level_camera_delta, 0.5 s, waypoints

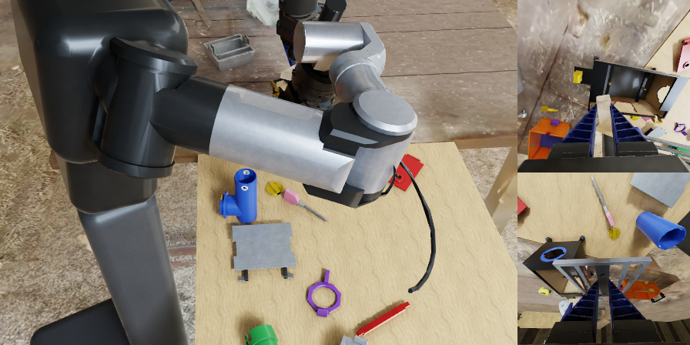R 70 707 819, -15 94 31, -90 0 -44, 18. L 94 724 1045, 8 100 -1, 62 -5 -78, 25. Camera 895, 0 73 69, 100 0 0

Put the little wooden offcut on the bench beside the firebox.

R500500500500500500482 L433543591502510502475
